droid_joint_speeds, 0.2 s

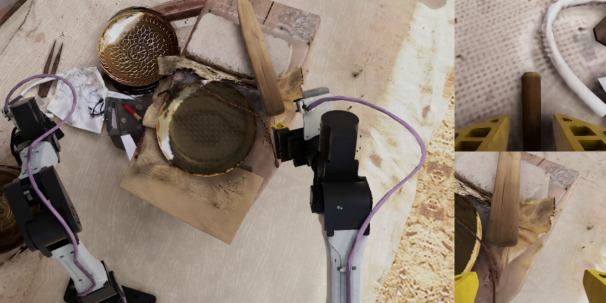R joints 18 95 122 -68 -10 -8, 384 -77 391, 66 39 -65, 50 -86 -1, 79. L joints 40 110 59 -5 -9 -13, 320 533 15, 32 47 -83, 82 -57 0, 34. Camera -20 -50 1468, 28 8 -96, 28 -96 0

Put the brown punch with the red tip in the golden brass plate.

[0.00, -0.01, 0.01, -0.01, -0.01, 0.00, 0.15, 0.00, 0.00, -0.02, 0.04, 0.00, -0.01, 1.00]
